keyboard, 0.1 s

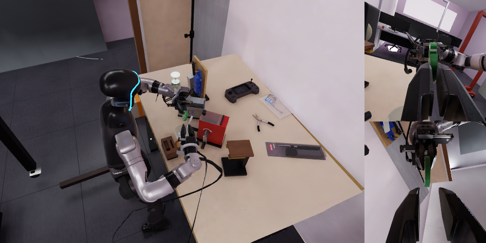R 17 733 579, -13 -13 98, -93 -32 -16, 22. L 6 729 656, 24 -21 -95, -93 -32 -16, 7. Camera 965, 0 77 64, 100 0 0

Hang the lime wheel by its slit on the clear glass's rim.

R> a1 w6 x1 L> x1
